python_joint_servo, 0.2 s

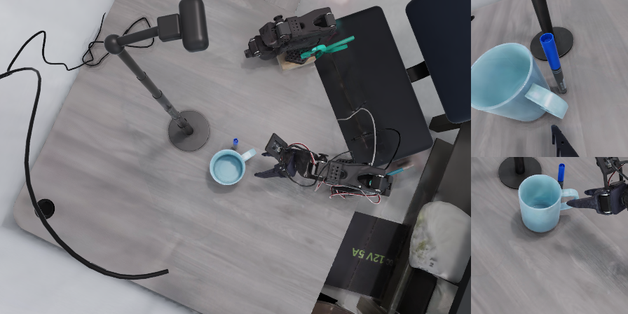R joints 33 -45 49 31 73, 199 -122 133, 68 -45 -57, -68 -68 -27, 51. Camera 286 -101 1051, -3 -6 -100, -94 34 0
arm.servo_j([0.582, -0.780, 0.858, 0.536, 1.281])
arm.gripper.move(0.051)

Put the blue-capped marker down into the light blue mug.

arm.servo_j([0.652, -0.692, 0.760, 0.477, 1.417])
arm.gripper.move(0.050)
